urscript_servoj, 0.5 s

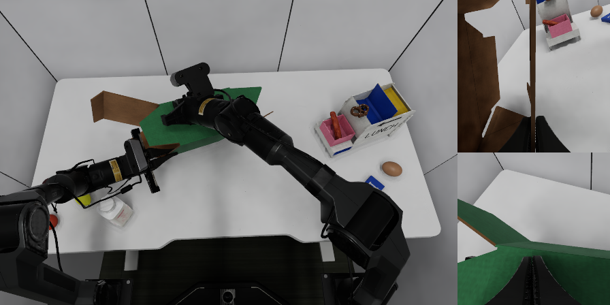R joints 45 113 -104 3 34 17, 394 107 296, 54 59 -60, 55 -79 -28, 0. L joints 4 100 -36 79 -65 -6, 332 136 174, 43 -86 -27, -87 -31 -39, 2. Camera 1 -1 880, 42 -1 -91, -1 -100 0
servoj([0.7907, 1.9684, -1.8178, 0.0444, 0.5971, 0.2955]) # right
rq_move(255) # right
servoj([0.0655, 1.7376, -0.6338, 1.3747, -1.1375, -0.1106]) # left
rq_move(249) # left

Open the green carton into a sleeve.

servoj([0.8118, 1.9819, -1.7443, 0.0118, 0.6067, 0.3357]) # right
servoj([0.0588, 1.7306, -0.6414, 1.3711, -1.1595, -0.0266]) # left
rq_move(255) # left
